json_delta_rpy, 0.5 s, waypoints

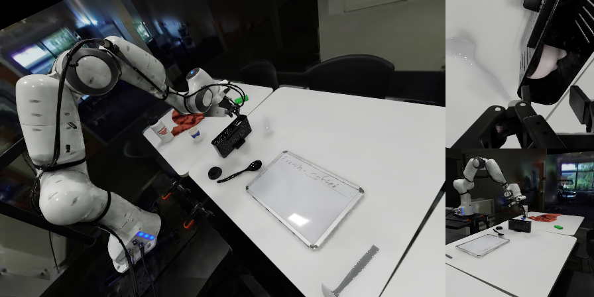R 686 114 164, 34 6 -94, -28 96 -4, 45. Camera 224 -607 703, 29 71 -64, 67 -63 -39

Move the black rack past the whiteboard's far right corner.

{"arm": {"position": {"x": -71.2, "y": 43.3, "z": 7.7}, "rotation": {"roll": 3.0, "pitch": -2.9, "yaw": -17.2}, "grip": 0.40}}
